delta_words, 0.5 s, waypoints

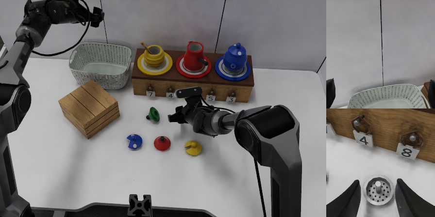R 72 838 641, -20 65 74, 96 0 26, 37. L -236 593 826, 24 56 80, 95 5 -32, 99. Camera 891, 0 79 61, 100 0 0

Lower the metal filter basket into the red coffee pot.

R left 3 down 8 away 11 tipaway 0 open 1 L right 0 tipaway 0 open 1
